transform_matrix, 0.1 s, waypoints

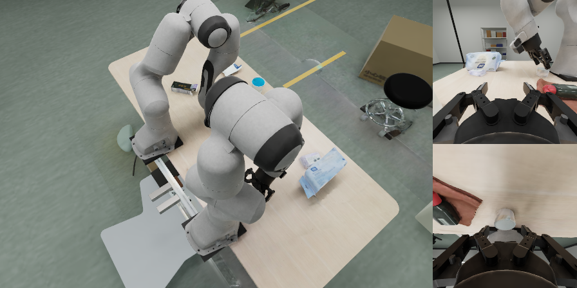R 145 -234 60, -57 -5 -82, 9 -100 0, 78. L 333 -33 62, 3 -99 -14, -100 -3 0, 85. Camera -184 -475 1094, 30 43 -85, 82 -57 0
right matrix: 0.814 0.092 -0.574 0.145 0.076 -0.996 -0.052 -0.234 -0.576 -0.001 -0.817 0.060; gripper: 0.078
left matrix: 0.000 -0.999 0.033 0.333 -0.140 -0.033 -0.990 -0.033 0.990 -0.004 -0.140 0.062; gripper: 0.085

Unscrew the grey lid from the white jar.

right matrix: 0.818 0.090 -0.568 0.136 0.072 -0.996 -0.054 -0.233 -0.571 0.003 -0.821 0.045
left matrix: 0.002 -0.999 0.032 0.333 -0.141 -0.032 -0.989 -0.033 0.990 -0.002 -0.141 0.062
